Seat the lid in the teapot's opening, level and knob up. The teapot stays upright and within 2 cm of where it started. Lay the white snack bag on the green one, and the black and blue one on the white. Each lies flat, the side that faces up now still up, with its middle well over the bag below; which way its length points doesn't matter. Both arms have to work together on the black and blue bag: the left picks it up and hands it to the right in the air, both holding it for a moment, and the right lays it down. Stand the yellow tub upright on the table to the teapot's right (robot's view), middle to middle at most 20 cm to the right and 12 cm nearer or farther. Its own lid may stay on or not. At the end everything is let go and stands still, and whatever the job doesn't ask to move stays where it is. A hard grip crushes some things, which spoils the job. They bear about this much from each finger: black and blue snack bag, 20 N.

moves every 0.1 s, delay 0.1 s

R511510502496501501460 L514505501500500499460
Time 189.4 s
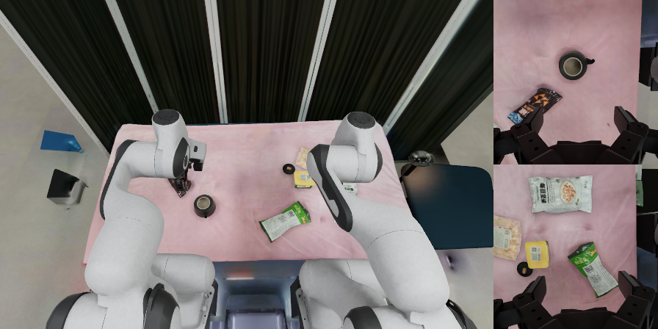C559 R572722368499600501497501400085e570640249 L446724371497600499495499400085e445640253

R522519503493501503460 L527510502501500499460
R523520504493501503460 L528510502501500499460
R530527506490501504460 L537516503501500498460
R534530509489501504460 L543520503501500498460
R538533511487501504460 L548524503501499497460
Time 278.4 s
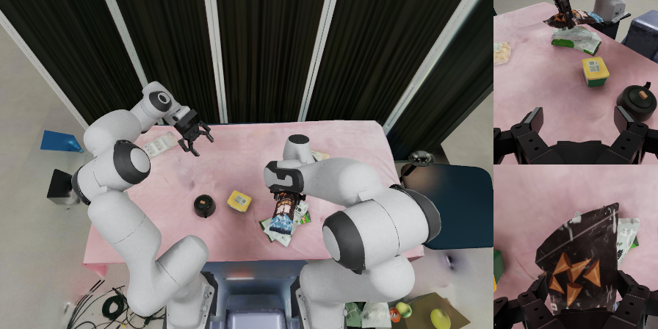C559 R541770368497597476596496472078e565633295 L457750421562562453440500420085e411662342

R510500494
R510499494
R510499495
R510499494
R508498495
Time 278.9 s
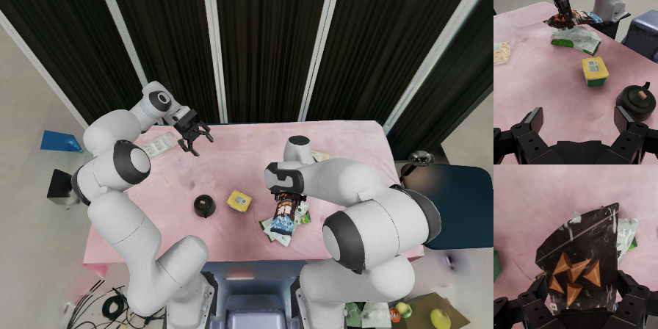C559 R542771368498597476596495473078e565633295 L457749421562563453440500420085e411662342

R505498495
R501497497
R499498498
R498499499
hold
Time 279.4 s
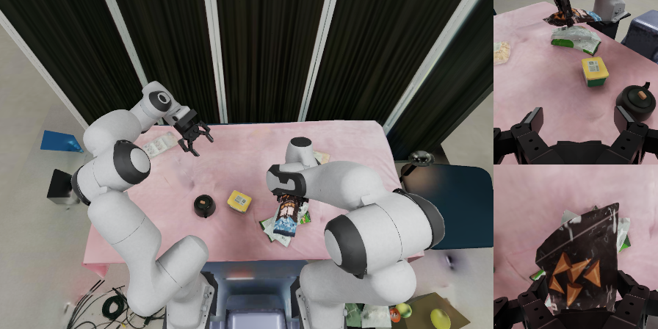C559 R544770367499597477596495474078e566632293 L457750421562563453440500420085e411662342

hold
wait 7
R500505504
R501507506498500500500
R502509507
R502511507
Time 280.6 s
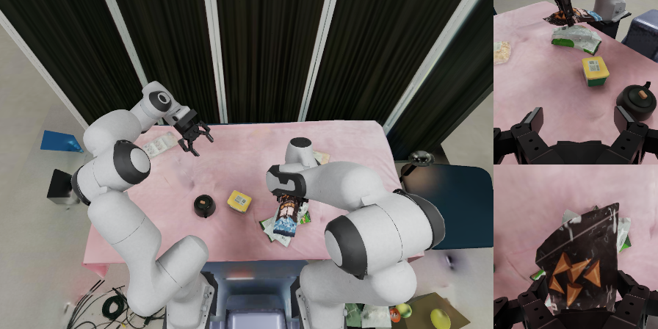C559 R544771367499597477596494474078e566632293 L457750421562563453440500420085e411662342

R501512509
R500509508
R500509507
R500509507
R500506506
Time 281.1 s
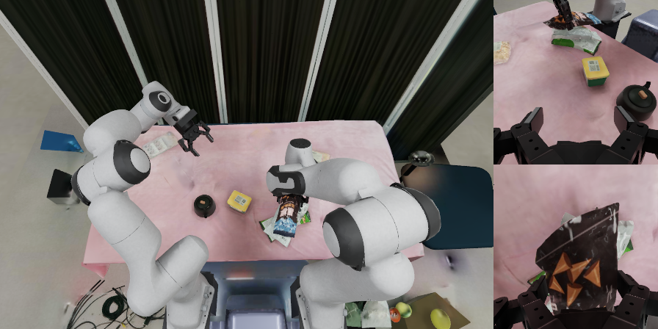C559 R544774367499597476596494474078e565633297 L457750421562563453440500420085e411662342

R500505506
R500503506
R500501506
R501501506
R501501506
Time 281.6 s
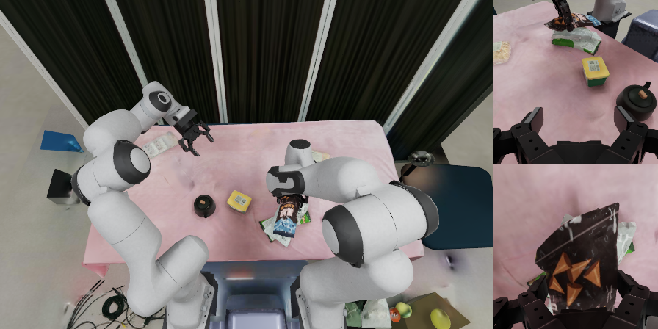C559 R544775368499597476596494474078e565633299 L457750421562563453440500420085e411662342

R501501505499500500507
R501501503499500500507
R501501501499500500506
hold
hold
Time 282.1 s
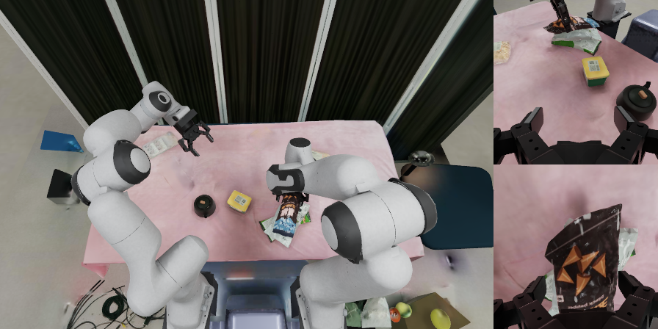C559 R544775369499597476596494474085e565633300 L457750421562563453440500420085e411662342

R500499498
R499498498
R499498498
R499498498
R499498498
R499498499
hold
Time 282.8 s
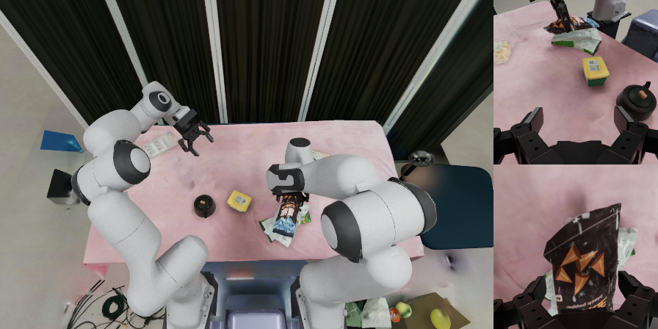C559 R544776369499597475596494474085e565633300 L457750421562563453440500420085e411662342

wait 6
R501497499
R502494499
R502492499
R502491499
R502489499
R501488499
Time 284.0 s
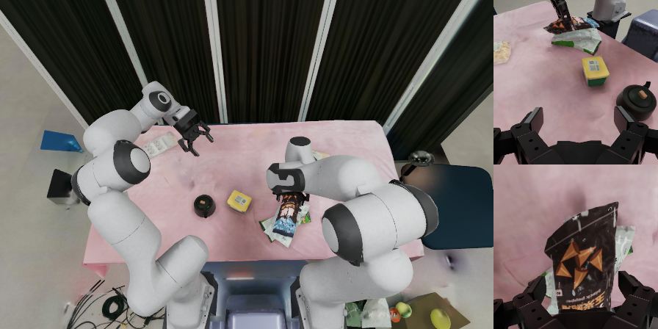C559 R545773369499597475596494474085e565633298 L457750421562563453440500420085e411662342

R501485499
R500483500
R501475500
R501468501
R514458506
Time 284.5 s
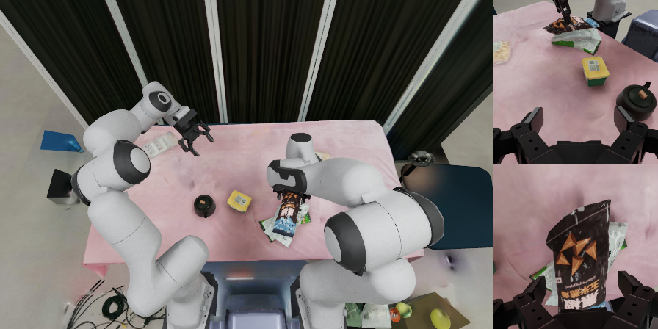C559 R545766368500597474596493474085e566632292 L457750421562563453440500420085e411662342

R528451511
R540459515
R547469517
R548481517
R534492513
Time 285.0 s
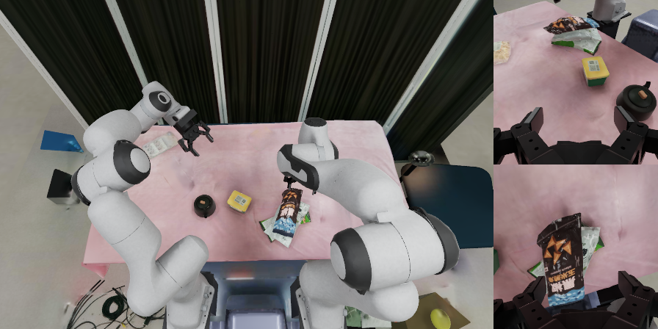C559 R557751373500597476596494474085e568632284 L457750421562563453440500420085e411662342

R532494513
R531494514
R531494515
R530495515
R522499513
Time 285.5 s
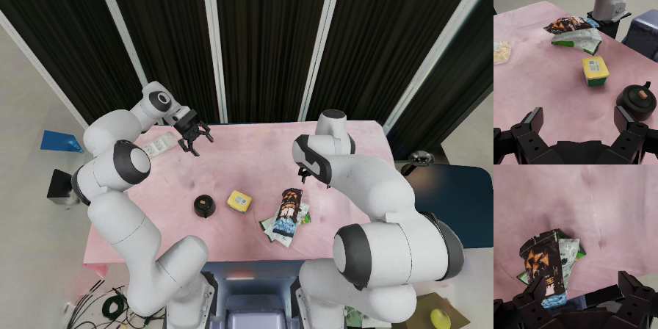C559 R568747377500597476596494473085e569632284 L457750421562563453440500420085e411662342

R518502512
R515503511
R514504510
R513504510
R512504509
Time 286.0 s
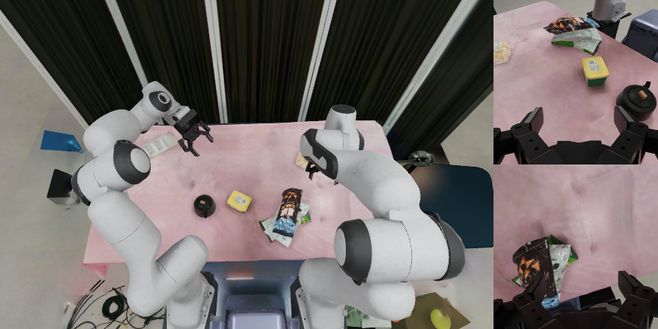C559 R575745379500597477596494473085e570632285 L457750421562563453440500420085e411662342

R511504509
R511504509
R511504509
R509505508
R506506506
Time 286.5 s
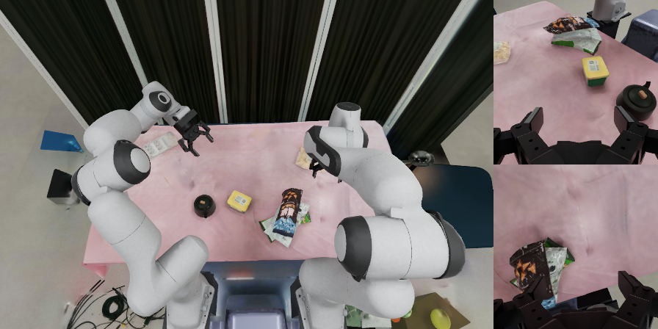C559 R578743381499597477596494473085e570632286 L457750421562563453440500420085e411662342

R504507505
R503507505
R503507505
R503507505
R502507505
R501505504
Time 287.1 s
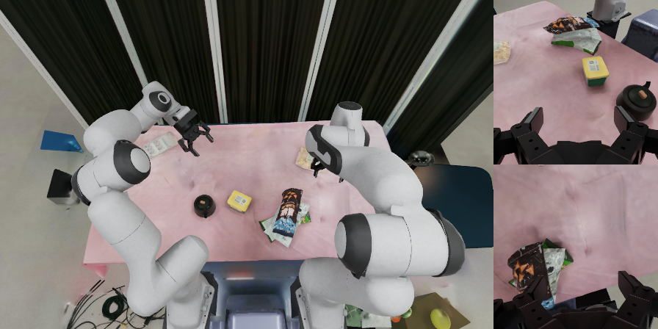C559 R579744381499597475596494474085e571632288 L457750421562563453440500420085e411662342

R499503503
R498501502
R498499501
R498498500
hold
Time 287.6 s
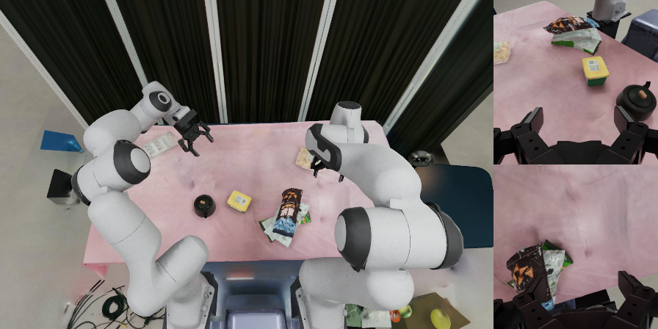C559 R579746382499597474596494474085e571632290 L457750421562563453440500420085e411662342

hold
hold
hold
hold
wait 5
R500501498
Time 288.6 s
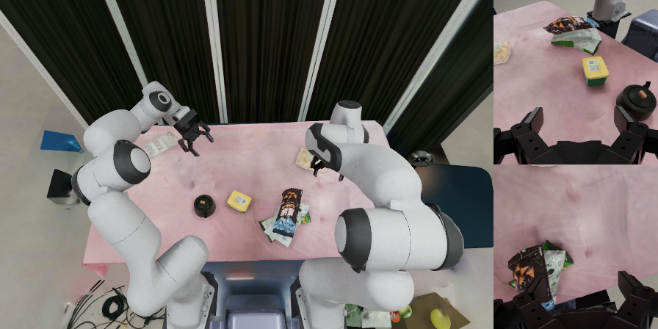C559 R579745383499597475596494474085e571632290 L457750421562563453440500420085e411662342

R500502498
R500502498
hold
hold
hold
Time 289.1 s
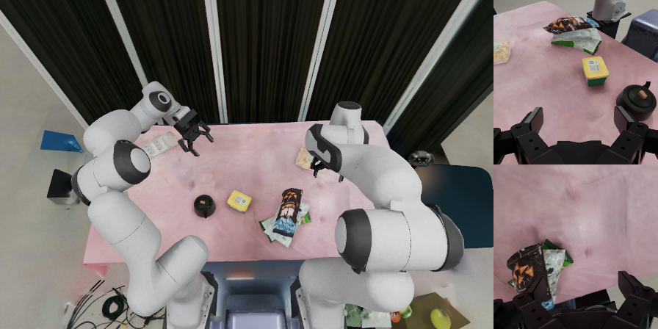C559 R579745382499597475596494474085e571632289 L457750421562563453440500420085e411662342

hold
hold
hold
hold
hold
